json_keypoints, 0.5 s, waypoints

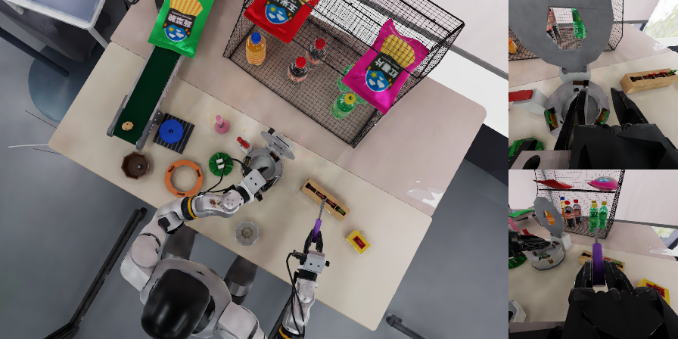R 278 -230 153, 92 23 -31, 24 -97 1, 16. L 371 -39 98, 82 -37 -44, -37 -92 7, 33. Camera 263 -42 1268, 8 4 -100, 47 -88 0
{"right": {"points": [167.0, -257.6, 190.8, 273.3, -212.8, 153.2, 282.0, -247.6, 153.4]}, "left": {"points": [273.0, 4.5, 151.0, 361.4, -63.8, 99.9, 381.2, -15.0, 96.1]}}

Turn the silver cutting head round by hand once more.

{"right": {"points": [167.2, -258.5, 190.6, 275.4, -221.7, 152.9, 280.2, -241.1, 153.0]}, "left": {"points": [315.6, -64.5, 171.1, 389.6, -83.7, 74.9, 383.3, -30.7, 74.2]}}
